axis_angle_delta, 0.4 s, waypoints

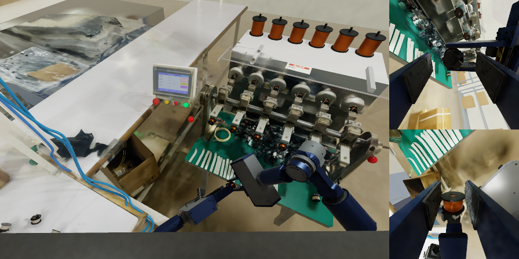R 412 -135 190, 30 30 -90, -77 -48 -42, 29. L 389 -101 192, 56 -83 -9, -30 -30 90, 56. Base. Camera 119 -2 849, 65 1 -76, 0 -100 -2

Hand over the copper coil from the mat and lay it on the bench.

right position: 0.0 0.0 0.0; gripper: 1.7
left position: 1.0 -1.3 -0.3; rotation: -0.79 0.60 0.14 0.3; gripper: 1.7
base: 0.0 0.0 0.0
